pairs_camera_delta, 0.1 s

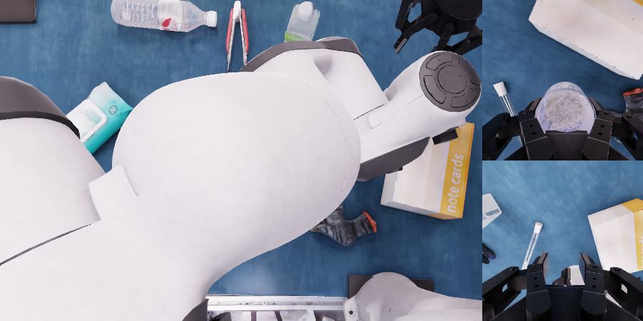R 291 -183 673, -17 42 89, 82 56 -10, 40. L 237 -34 745, 5 15 99, 24 96 -16, 56. Camera 846, 0 -19 -98

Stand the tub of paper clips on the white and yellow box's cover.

R: position x=+0 y=-1 z=+2 rotation rx=-0.2 ry=+0.0 rz=+0.0 | L: position x=+84 y=+17 z=-3 rotation rx=-1.5 ry=-0.2 rz=+2.2 grip=-40
